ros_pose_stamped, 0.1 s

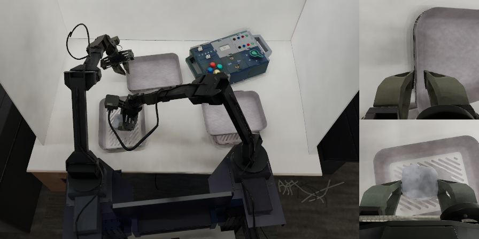R 256 178 83, 9 51 -85, 98 -18 0, 55. L 531 150 66, -2 -29 -96, 2 -96 29, 14. Camera -425 15 1233, 50 -6 -86, -12 -99 0
right_pose: {position: {x: 0.2562, y: 0.1780, z: 0.0830}, orientation: {x: -0.740, y: -0.616, z: -0.207, w: 0.175}}
right_gripper: {position: 0.0547}
left_pose: {position: {x: 0.5305, y: 0.1502, z: 0.0655}, orientation: {x: 0.989, y: 0.006, z: -0.013, w: 0.148}}
left_gripper: {position: 0.0143}

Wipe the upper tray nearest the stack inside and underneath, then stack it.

right_pose: {position: {x: 0.2579, y: 0.1788, z: 0.0873}, orientation: {x: -0.740, y: -0.614, z: -0.210, w: 0.177}}
right_gripper: {position: 0.0295}
left_pose: {position: {x: 0.5352, y: 0.1523, z: 0.0902}, orientation: {x: 0.989, y: 0.009, z: -0.001, w: 0.148}}
left_gripper: {position: 0.0125}
